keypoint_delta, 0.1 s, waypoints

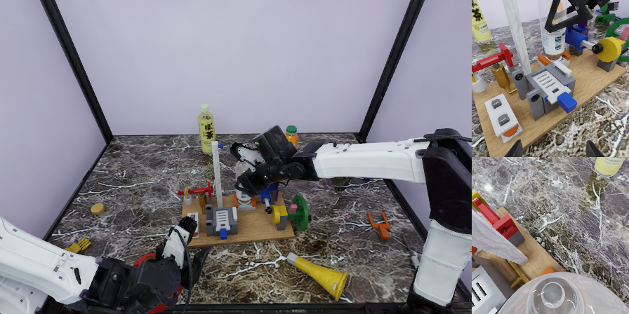R 21 523 503, -53 71 46, 65 -1 76, 63. L -99 549 310, 47 35 81, 86 2 -51, 53. Camera 653, -1 65 76, 100 1 0

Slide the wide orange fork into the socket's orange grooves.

R509480493496499497502498504 L499500500505499497497499502
